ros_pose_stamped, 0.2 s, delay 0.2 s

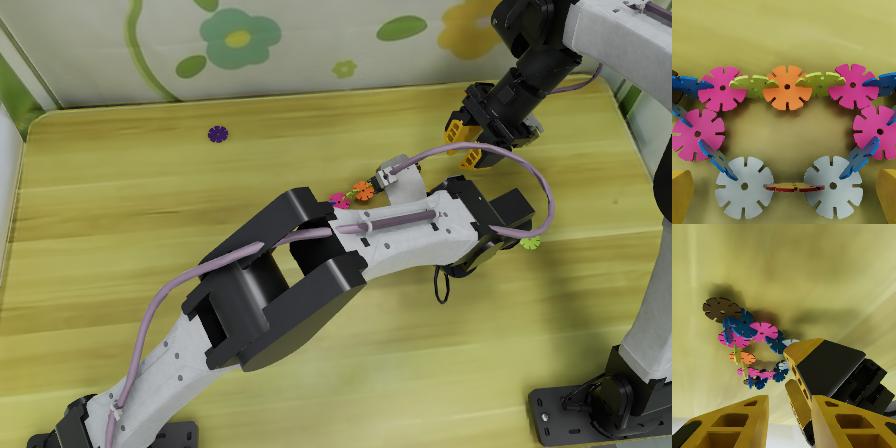R 344 -161 111, -21 46 -86, -92 -40 0, 21. L 288 -56 39, 63 29 -72, 41 -91 -1, 93. Camera -54 79 736, 43 -8 -90, -9 -99 4
right_pose: {position: {x: 0.3435, y: -0.1607, z: 0.1108}, orientation: {x: -0.808, y: 0.528, z: 0.221, w: 0.142}}
right_gripper: {position: 0.0208}
left_pose: {position: {x: 0.2884, y: -0.0563, z: 0.0386}, orientation: {x: -0.907, y: -0.191, z: -0.365, w: 0.083}}
left_gripper: {position: 0.0927}

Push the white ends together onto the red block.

right_pose: {position: {x: 0.3434, y: -0.1608, z: 0.1107}, orientation: {x: -0.808, y: 0.528, z: 0.221, w: 0.142}}
right_gripper: {position: 0.0212}
left_pose: {position: {x: 0.2864, y: -0.0573, z: 0.0213}, orientation: {x: -0.909, y: -0.194, z: -0.360, w: 0.079}}
left_gripper: {position: 0.0928}
